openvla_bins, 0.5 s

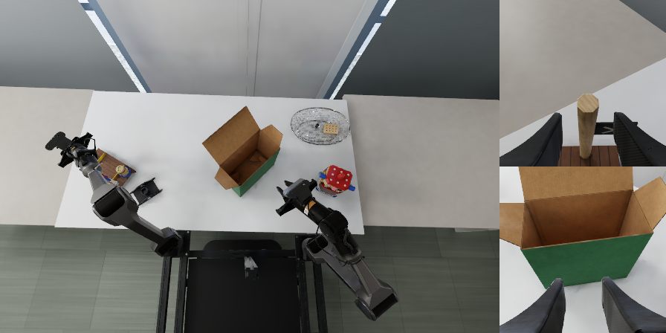R 118 71 803, -51 -41 76, 78 -59 21, 29. L -751 -85 965, -73 -23 64, 51 -81 29, 42. Camera 1108, 3 -32 -95

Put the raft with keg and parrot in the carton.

128 128 128 128 127 128 78 120 126 134 128 128 128 107
